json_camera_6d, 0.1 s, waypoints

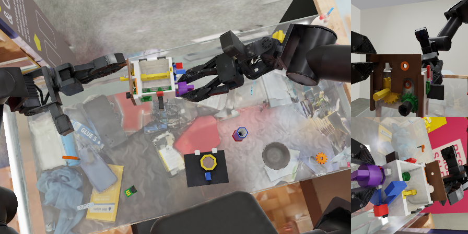R 24 -75 945, -84 32 43, -13 -90 41, 39. L -141 -142 879, 93 -37 7, 0 19 98, 14. Camera 961, 0 -20 -98
{"right": {"position": [0.024, -0.075, 0.945], "rotation": [-0.521, -0.295, -0.801, -0.126, -0.901, 0.414], "gripper": 0.039}, "left": {"position": [-0.141, -0.142, 0.879], "rotation": [0.374, 0.910, -0.179, 0.002, 0.192, 0.981], "gripper": 0.014}}

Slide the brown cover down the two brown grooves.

{"right": {"position": [0.023, -0.074, 0.945], "rotation": [-0.522, -0.299, -0.799, -0.127, -0.899, 0.420], "gripper": 0.000}, "left": {"position": [-0.141, -0.139, 0.895], "rotation": [0.369, 0.910, -0.189, 0.005, 0.202, 0.979], "gripper": 0.000}}
